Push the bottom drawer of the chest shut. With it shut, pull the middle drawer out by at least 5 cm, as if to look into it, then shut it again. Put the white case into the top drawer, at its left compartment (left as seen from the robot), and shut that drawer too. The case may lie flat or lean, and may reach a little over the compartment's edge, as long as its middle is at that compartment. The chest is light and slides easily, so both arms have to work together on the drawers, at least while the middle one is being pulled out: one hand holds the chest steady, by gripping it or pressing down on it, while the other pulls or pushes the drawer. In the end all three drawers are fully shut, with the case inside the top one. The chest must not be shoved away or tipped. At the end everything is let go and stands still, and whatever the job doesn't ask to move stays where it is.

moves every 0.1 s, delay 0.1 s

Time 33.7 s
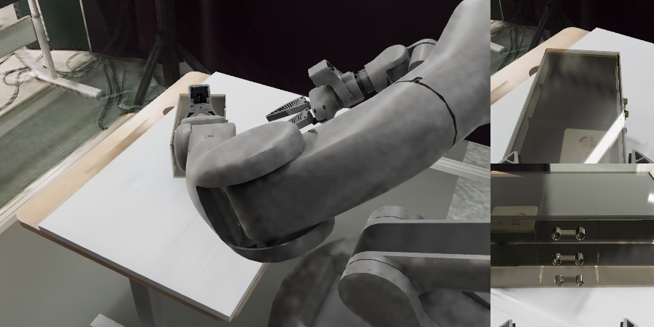C540 R519682507416554502502501600068e662628461 L477659465488556582599499515071e502561328

R506501499 L501497494
R506501499 L500497494
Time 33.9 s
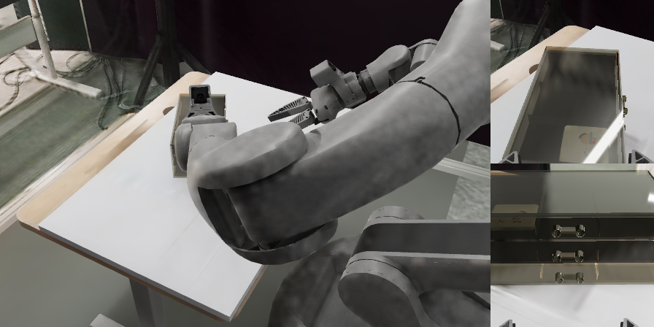C540 R520682506416554502502501600068e663628461 L477658463488556582599500515071e503560327

R504501500 L501498496
R503501500
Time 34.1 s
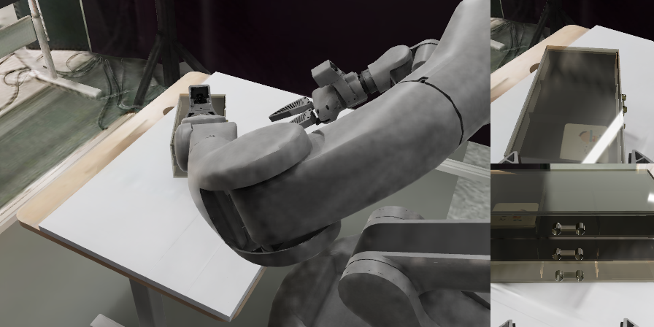C540 R521682506416554502502501600068e663628461 L477658462488556582599499515071e503560326

hold
hold
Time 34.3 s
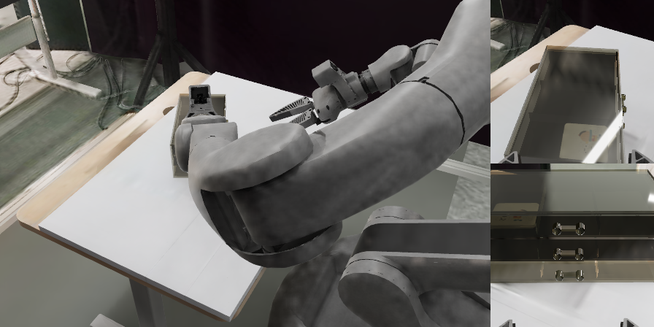C540 R521682506416554502502501600068e664628461 L477658462488556582599499515071e503560326

hold
hold
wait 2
